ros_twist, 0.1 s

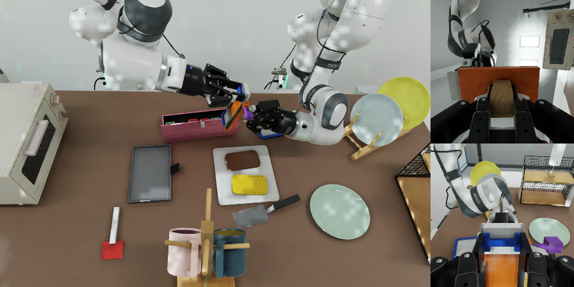R 484 57 342, -9 93 -36, 100 10 1, 42. L 481 77 258, 7 -93 37, 5 -37 -93, 25. Camera 1059 -28 894, -59 3 -81, 2 100 3

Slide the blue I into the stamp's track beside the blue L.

right_twist: {linear: {x: 0.001, y: -0.009, z: -0.025}, angular: {x: 0.00, y: 0.00, z: 0.00}}
right_gripper: {position: 0.002}
left_twist: {linear: {x: -0.002, y: 0.001, z: -0.004}, angular: {x: 0.00, y: 0.00, z: 0.00}}
left_gripper: {position: 0.000}
